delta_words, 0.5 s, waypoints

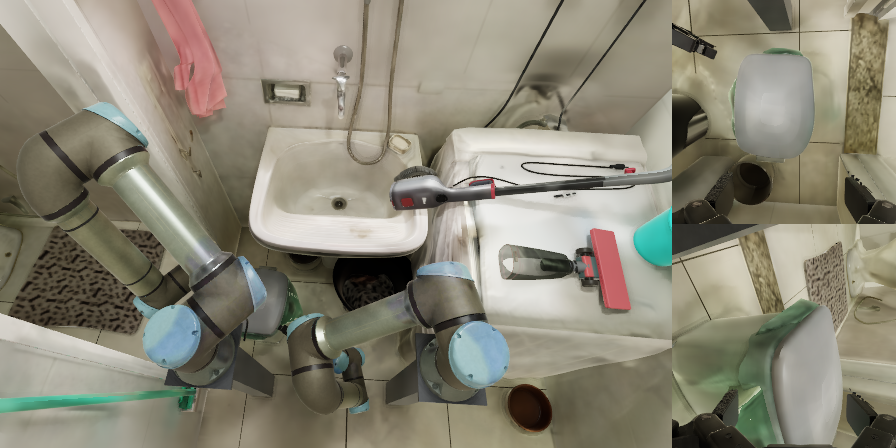R -194 1497 320, -71 55 45, -47 -84 29, 87. L -391 1183 478, 12 99 11, -99 11 7, 88. Camera 1857, 1 88 48, 100 -1 0

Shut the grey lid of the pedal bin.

R right 16 up 22 near 12 tipaway 0 open 1 L down 1
